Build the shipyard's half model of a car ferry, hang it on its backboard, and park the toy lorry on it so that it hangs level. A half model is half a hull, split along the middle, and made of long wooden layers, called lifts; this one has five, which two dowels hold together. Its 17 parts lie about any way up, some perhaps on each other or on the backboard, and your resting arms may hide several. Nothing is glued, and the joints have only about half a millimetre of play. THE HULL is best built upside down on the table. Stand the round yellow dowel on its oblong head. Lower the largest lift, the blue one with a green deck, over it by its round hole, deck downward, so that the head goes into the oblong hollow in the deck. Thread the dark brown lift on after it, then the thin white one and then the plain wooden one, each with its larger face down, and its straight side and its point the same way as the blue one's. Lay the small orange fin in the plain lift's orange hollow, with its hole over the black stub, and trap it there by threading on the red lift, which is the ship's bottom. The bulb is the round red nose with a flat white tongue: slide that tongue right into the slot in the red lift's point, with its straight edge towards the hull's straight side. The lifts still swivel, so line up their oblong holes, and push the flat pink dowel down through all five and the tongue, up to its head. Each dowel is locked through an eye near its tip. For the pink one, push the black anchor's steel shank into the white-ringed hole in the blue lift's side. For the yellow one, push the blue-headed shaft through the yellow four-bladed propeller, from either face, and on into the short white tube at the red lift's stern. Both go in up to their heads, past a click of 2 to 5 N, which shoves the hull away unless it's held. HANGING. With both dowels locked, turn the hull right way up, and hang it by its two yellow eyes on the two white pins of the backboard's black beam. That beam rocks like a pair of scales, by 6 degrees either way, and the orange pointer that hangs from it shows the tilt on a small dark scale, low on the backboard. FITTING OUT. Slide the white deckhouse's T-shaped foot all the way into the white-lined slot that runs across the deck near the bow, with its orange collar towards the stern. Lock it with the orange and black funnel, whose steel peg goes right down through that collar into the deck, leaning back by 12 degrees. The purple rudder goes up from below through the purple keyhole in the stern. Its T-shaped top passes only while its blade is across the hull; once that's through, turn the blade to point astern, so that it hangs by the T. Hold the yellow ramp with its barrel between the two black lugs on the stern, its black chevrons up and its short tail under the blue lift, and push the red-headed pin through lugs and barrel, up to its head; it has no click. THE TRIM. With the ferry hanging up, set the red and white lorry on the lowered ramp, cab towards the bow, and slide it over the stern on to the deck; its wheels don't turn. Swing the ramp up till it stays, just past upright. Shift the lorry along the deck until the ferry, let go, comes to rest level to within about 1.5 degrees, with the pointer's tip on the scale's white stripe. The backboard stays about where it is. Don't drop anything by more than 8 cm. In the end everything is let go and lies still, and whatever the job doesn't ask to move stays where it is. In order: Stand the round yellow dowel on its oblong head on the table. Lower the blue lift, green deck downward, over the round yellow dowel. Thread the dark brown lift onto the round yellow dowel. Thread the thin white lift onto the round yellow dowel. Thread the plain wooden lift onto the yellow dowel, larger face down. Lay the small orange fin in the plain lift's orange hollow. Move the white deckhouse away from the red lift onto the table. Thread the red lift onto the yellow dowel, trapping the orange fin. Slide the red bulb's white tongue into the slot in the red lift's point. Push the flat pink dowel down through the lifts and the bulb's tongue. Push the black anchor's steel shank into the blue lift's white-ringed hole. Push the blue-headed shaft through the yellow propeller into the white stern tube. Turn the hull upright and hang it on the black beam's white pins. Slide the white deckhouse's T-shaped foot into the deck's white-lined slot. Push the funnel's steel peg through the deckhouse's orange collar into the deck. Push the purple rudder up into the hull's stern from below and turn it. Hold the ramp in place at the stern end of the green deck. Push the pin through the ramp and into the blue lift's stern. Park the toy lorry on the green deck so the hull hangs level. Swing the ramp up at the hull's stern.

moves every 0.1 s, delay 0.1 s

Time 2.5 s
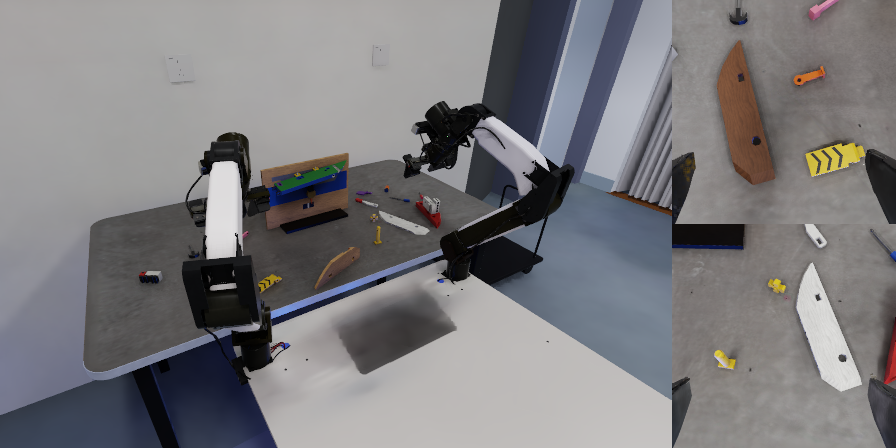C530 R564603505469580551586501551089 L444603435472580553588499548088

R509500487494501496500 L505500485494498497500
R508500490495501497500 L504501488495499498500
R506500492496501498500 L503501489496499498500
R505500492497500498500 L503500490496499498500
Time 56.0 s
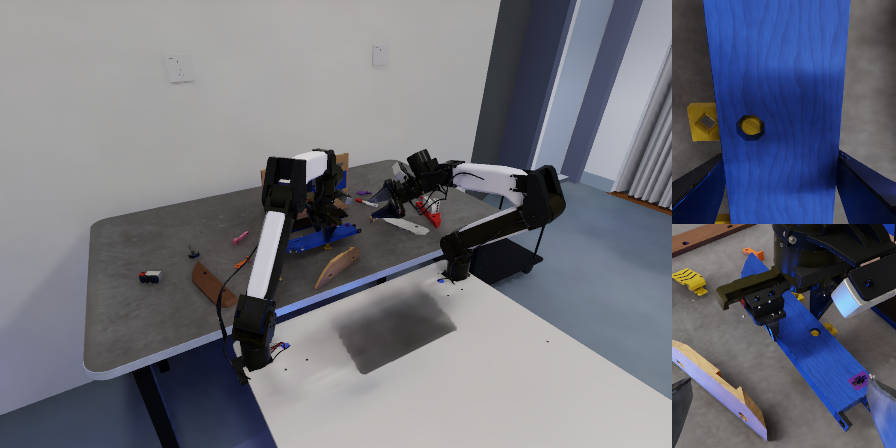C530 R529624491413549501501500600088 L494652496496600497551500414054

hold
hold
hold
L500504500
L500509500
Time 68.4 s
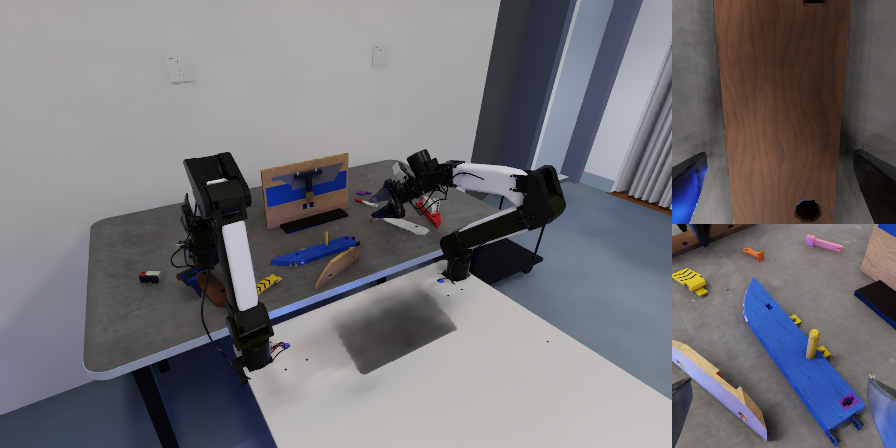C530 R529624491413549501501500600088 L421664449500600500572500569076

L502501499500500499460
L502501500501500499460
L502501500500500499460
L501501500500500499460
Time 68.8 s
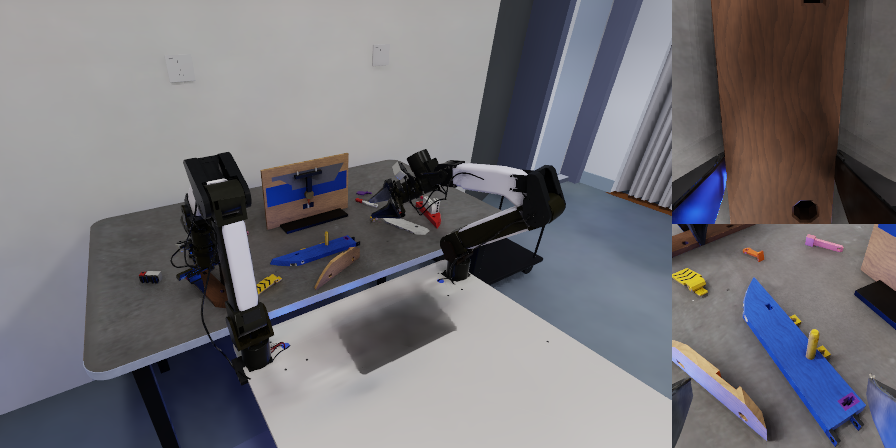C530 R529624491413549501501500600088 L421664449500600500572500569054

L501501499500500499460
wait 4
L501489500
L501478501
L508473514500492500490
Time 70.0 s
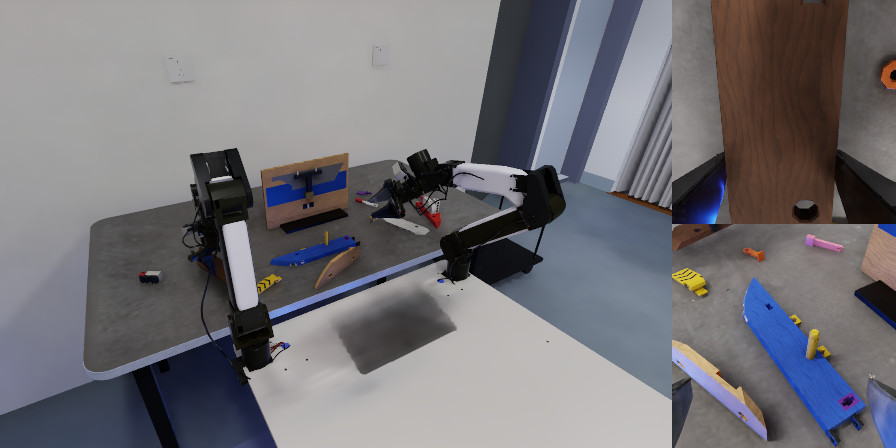C530 R529624491413549501501500600088 L428654459502600500558499581054

L517494519500484501490
L520493523500482501490
L517494520500485501490
L518495517499484501490
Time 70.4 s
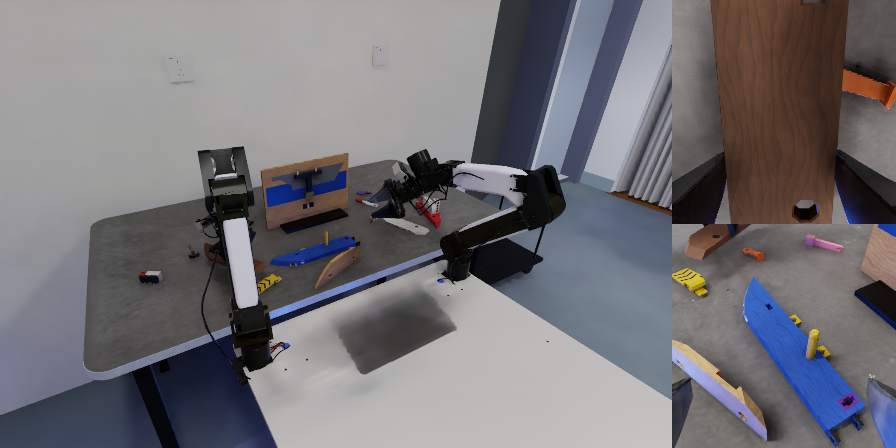C530 R529624491413549501501500600088 L437653467502600501543498590054

L523494519499482501490
L522494517499485502490
L522495515499484502490
L525495516499483502490
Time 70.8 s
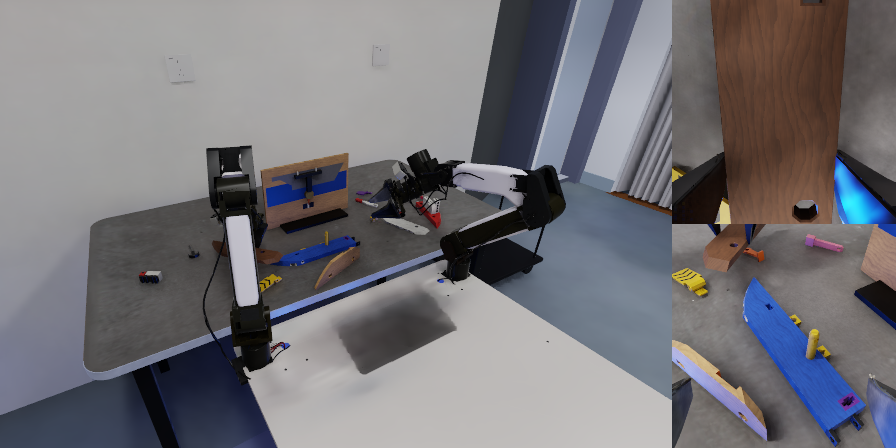C530 R529624491413549501501500600088 L446652474503600500526500597054

L522495514500485502490
L523495513500484502490
L526495513499483502490
L526496511499485502490
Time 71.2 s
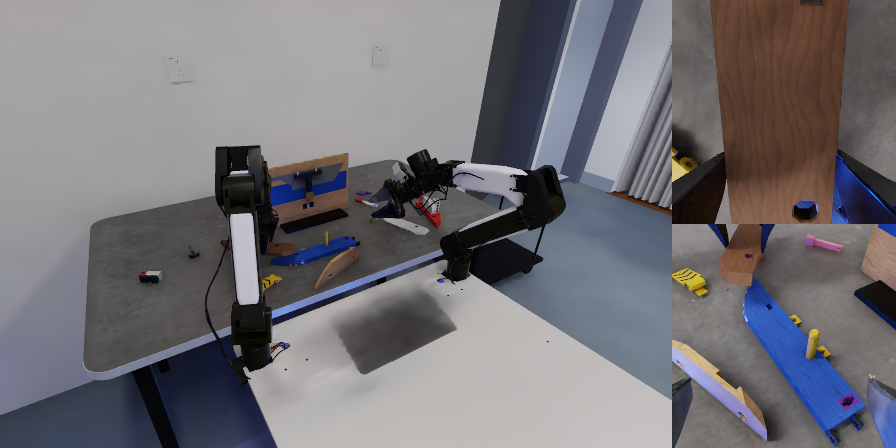C530 R529624491413549501501500600088 L457650480503600500508500600054

L526496509499484502490
L528495509499483502490
L527496508499484503490
L528496506499484503490
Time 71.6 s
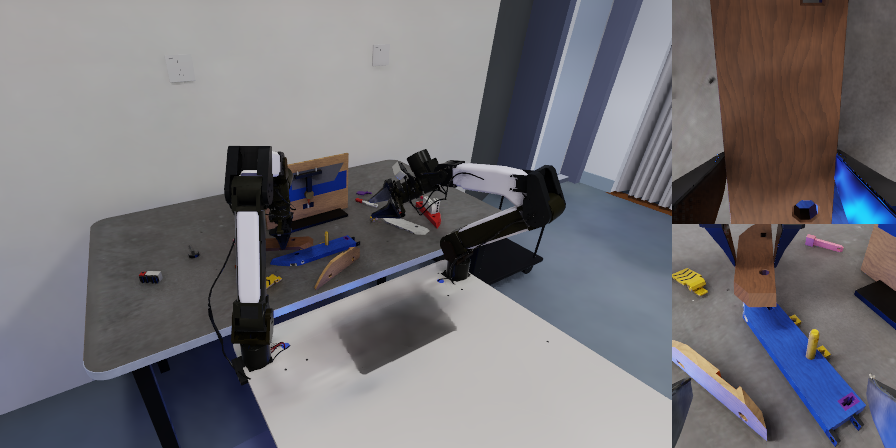C530 R529624491413549501501500600088 L469649484504600500490501600054

L529496505499483503490
L528496504500484502490
L528497502499484502490
L529497501499484503490
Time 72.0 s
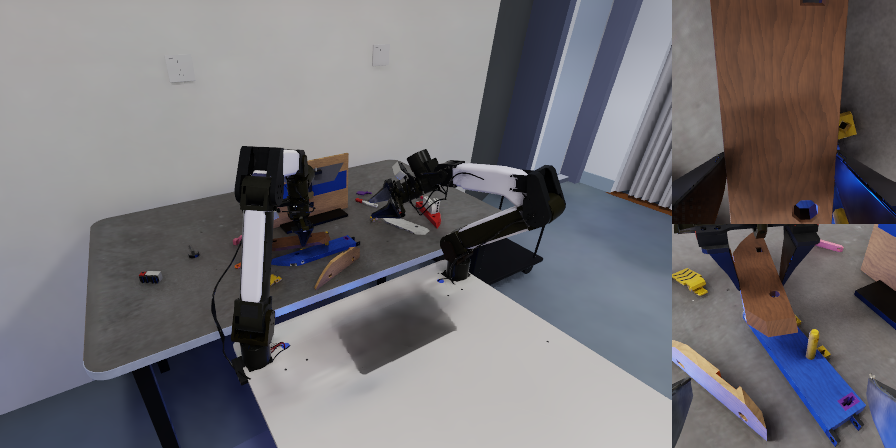C530 R529624491413549501501500600088 L482648486503600500472501596054

L529497500499485503490
L516498499499490503490
L510498498500491503490
L510498498500491503490
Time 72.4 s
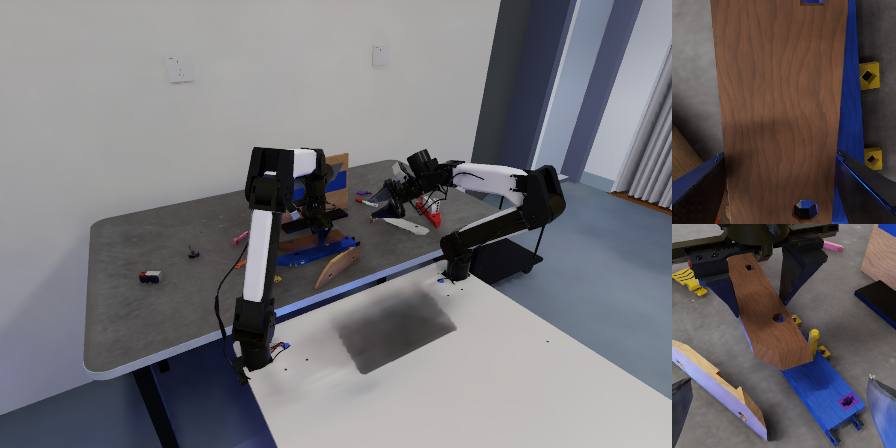C530 R529624491413549501501500600088 L491648486503600499459502591054

L512498498500492503490
L510499498499494502490
L506499498499495502490
L505499499500495502490
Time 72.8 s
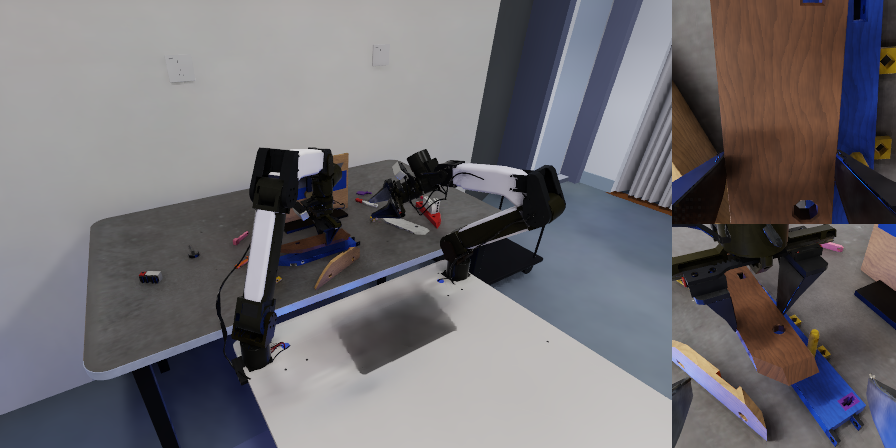C530 R529624491413549501501500600088 L496647486503600499453502588054

L505499498500496502490
L505499499500496502490
L505499499500496503490
L503499499499496503490
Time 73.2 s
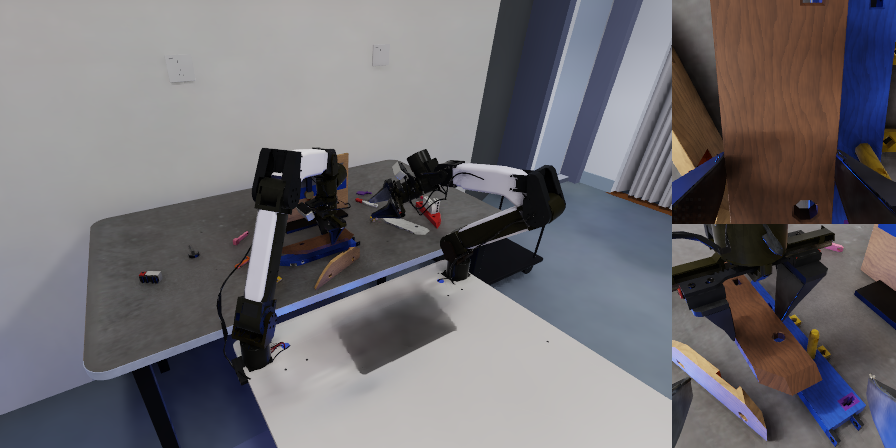C530 R529624491413549501501500600088 L500647485503600500449502586054

L500499499499498503490
L497499499
L496499499
L496499499
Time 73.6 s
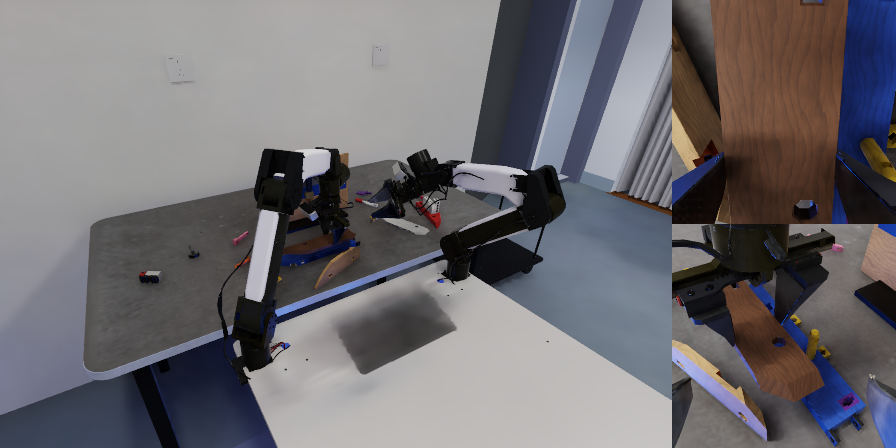C530 R529624491413549501501500600088 L501647485503600499448502585054

L496499499
L497500499
hold
hold
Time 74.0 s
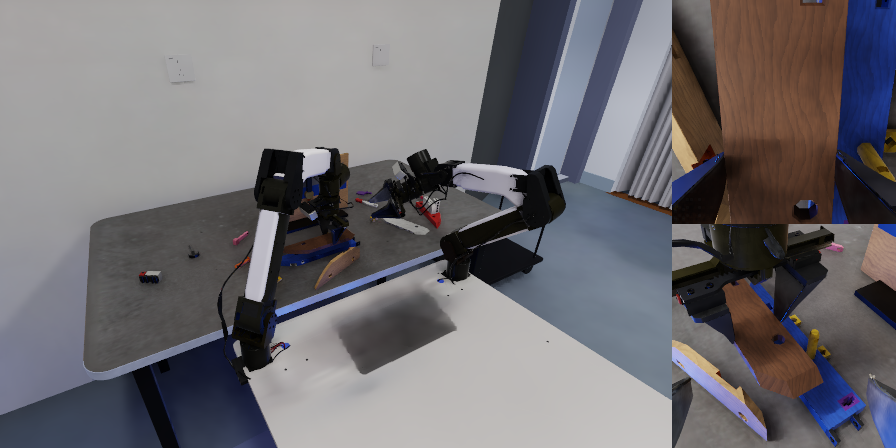C530 R529624491413549501501500600088 L500647485501600499447501585054

hold
L494500509
L488500519501500500490
L489501515
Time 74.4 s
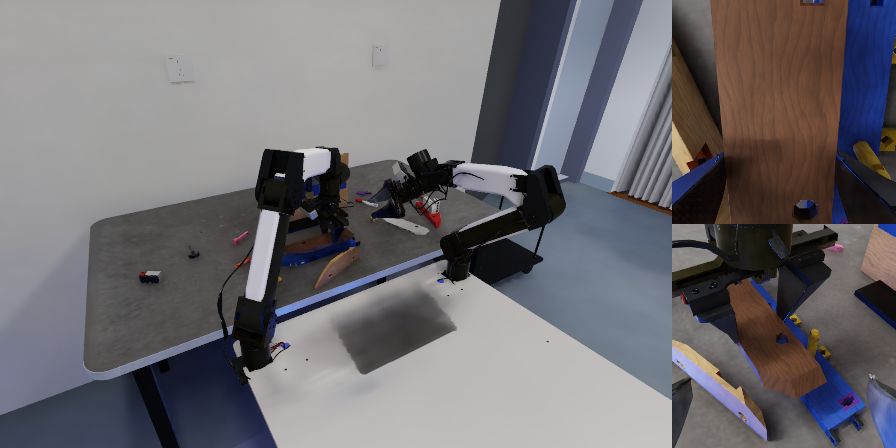C530 R529624491413549501501500600088 L498647488501600499447501585054

L489500513
L492500514
L491501514
L493501509
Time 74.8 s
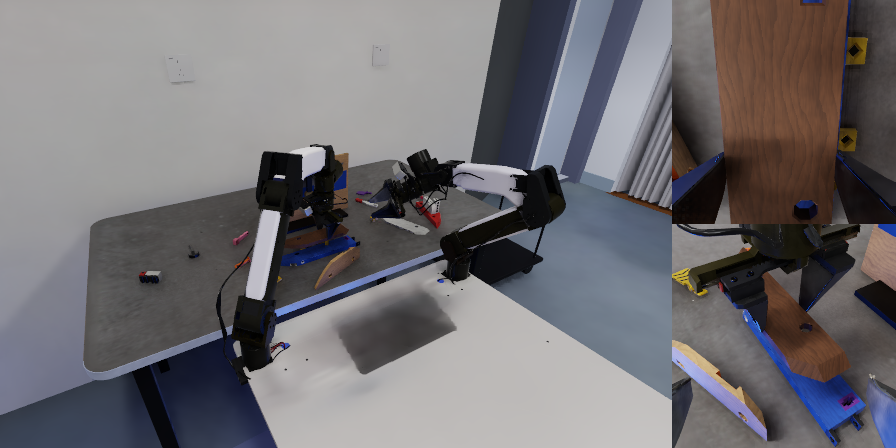C530 R529624491413549501501500600088 L494647494500600500447500585054

L496500505
L498501504
L498502503
L499502502
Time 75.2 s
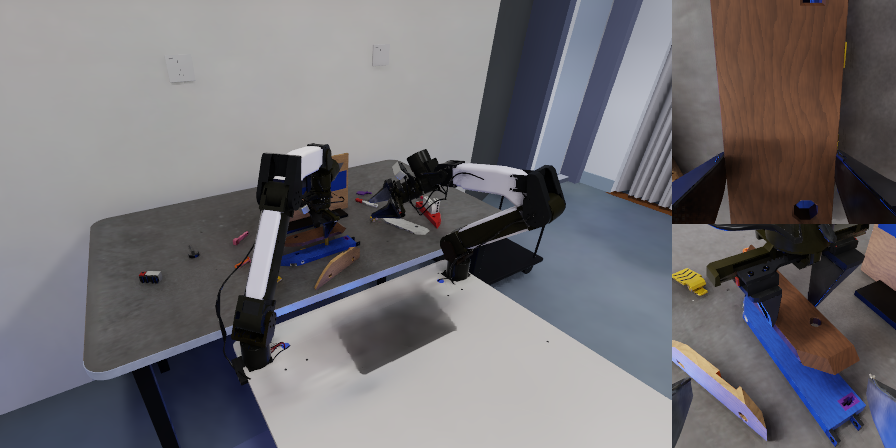C530 R529624491413549501501500600088 L493648495500600500447500585054

L500502501
L500502501
L500504501
L500505501
L501505502
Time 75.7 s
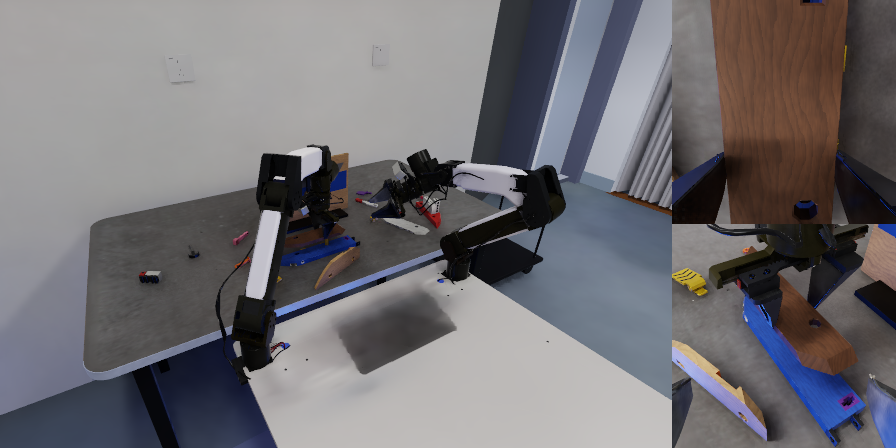C530 R529624491413549501501500600088 L493649495500600499447501585054

L501505502
L500507501
L500507501
L500504501
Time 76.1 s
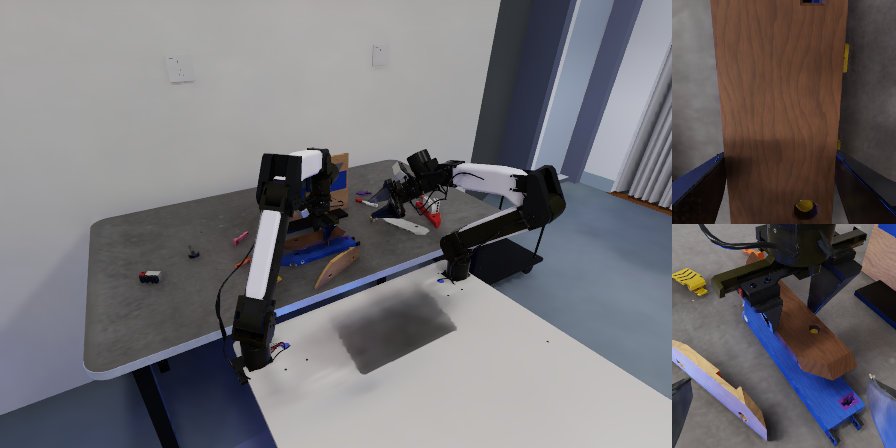C530 R529624491413549501501500600088 L493651495500600500447500585054

hold
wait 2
L500506501
L500511501
L500513501
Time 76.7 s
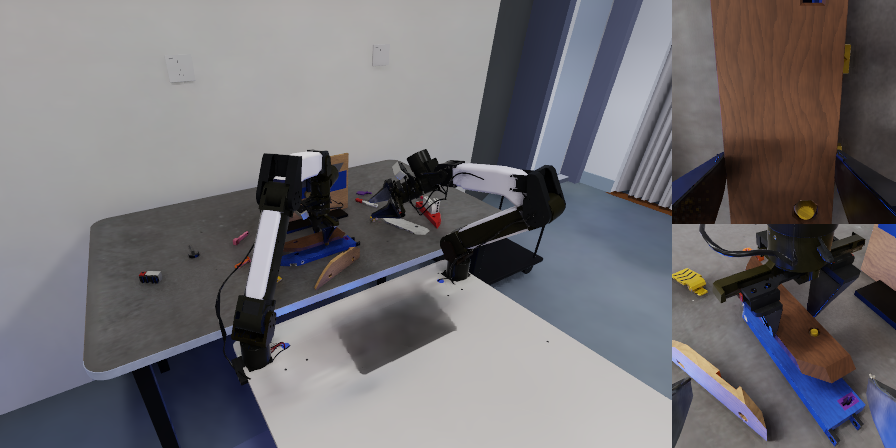C530 R529624491413549501501500600088 L493653496500600500447500585054

L500513500
L500508501
L500507501501501500490
L500507500
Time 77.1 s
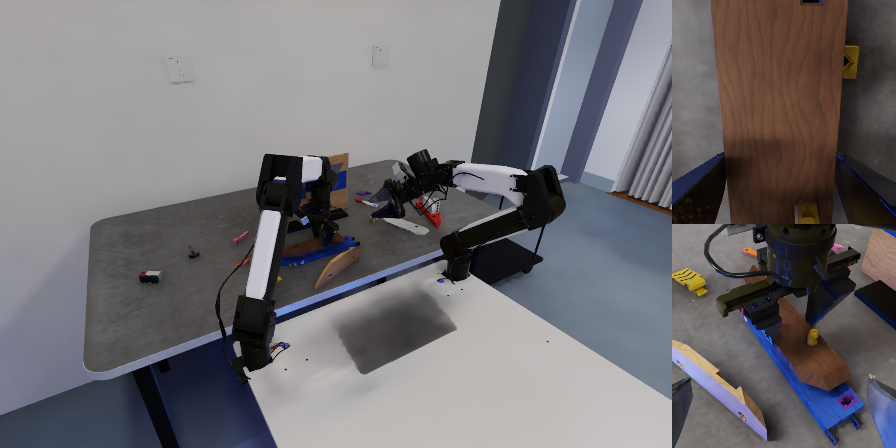C530 R529624491413549501501500600088 L493657495500600500447501585054

L500507501
L500505501
L500505501
L500505501
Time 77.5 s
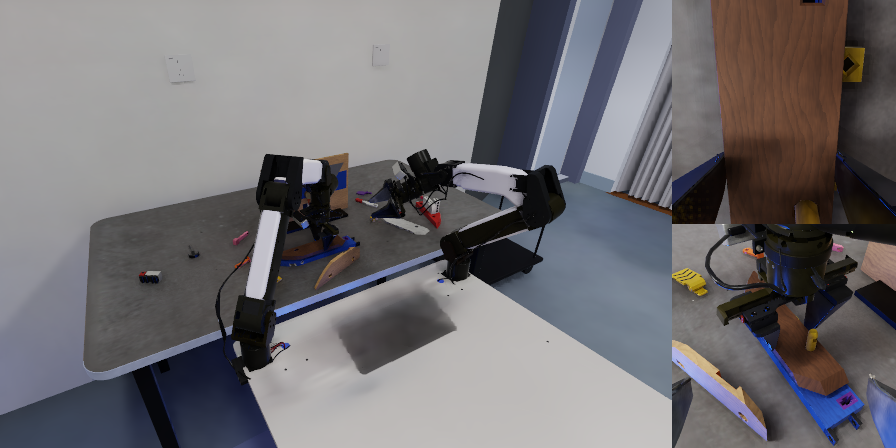C530 R529624491413549501501500600088 L493659495501600500448500585054

L500506501
L500504501
L500502501
hold
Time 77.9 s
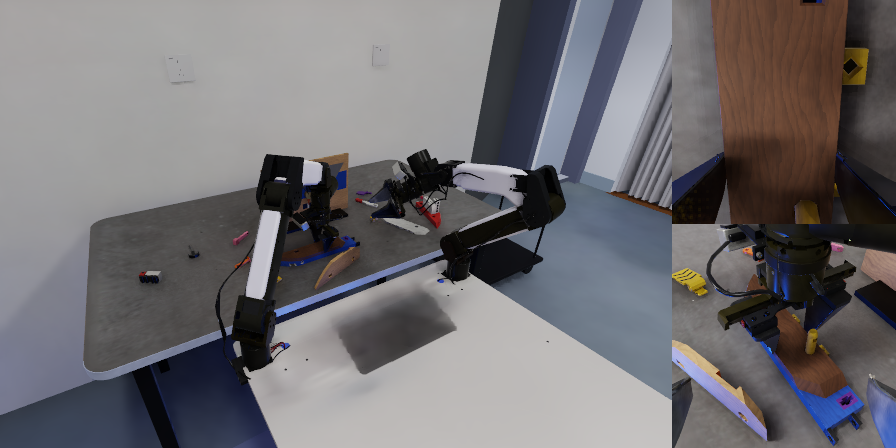C530 R529624491413549501501500600088 L493660495501600500448500585054

hold
L500501501500500500514
L500501501500500500513
L500500501500500500511
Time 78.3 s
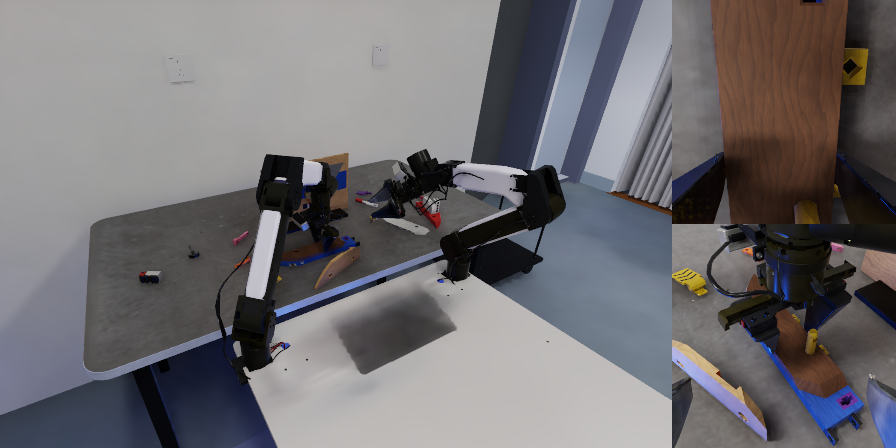C530 R529624491413549501501500600088 L493661495500600500448500585065

hold
hold
hold
hold
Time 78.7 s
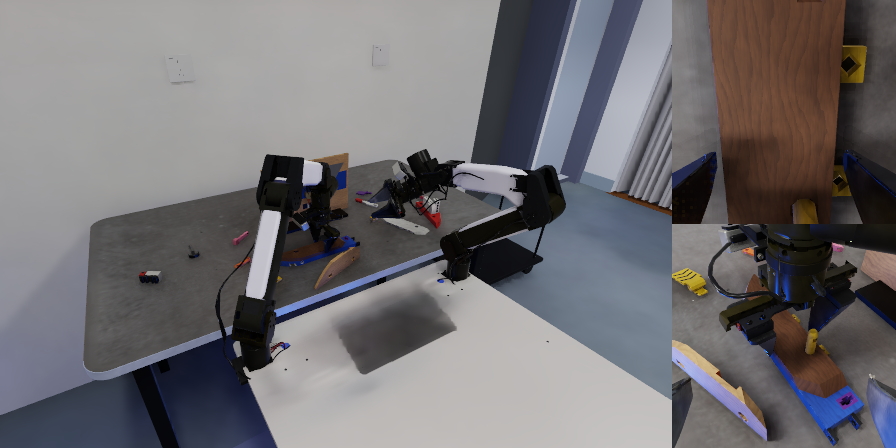C530 R529624491413549501501500600088 L493661496501600500448500585066

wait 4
R502505514498505494488 L500489499
R505510527496510488488 L500477500
R509515534495514485494 L495468498502506498522
R512517533495514484500 L489465495503512496522
